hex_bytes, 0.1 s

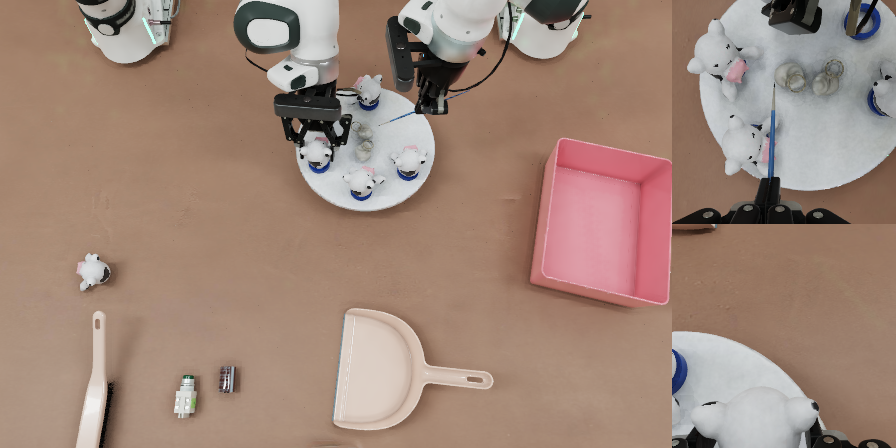R -61 924 483, -3 87 -50, -99 4 13, 60. L 141 793 511, -13 99 -3, -12 1 99, 3. Camera 1047, -2 94 34, 100 2 0

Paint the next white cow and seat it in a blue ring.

8008008007FF807801C4A800800800800800800FFF
